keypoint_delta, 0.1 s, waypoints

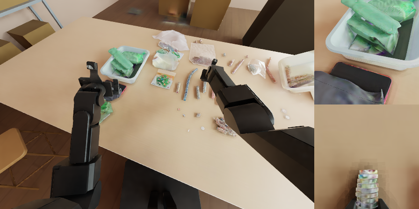R 345 548 523, 16 87 46, 94 0 -33, 18. L -241 365 342, -9 41 91, 99 12 4, 99. Base. Camera 562, 0 86 50, 100 0 0

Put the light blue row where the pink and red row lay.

R495490494507500499493500505 L500499500500502500500503500 B500500500
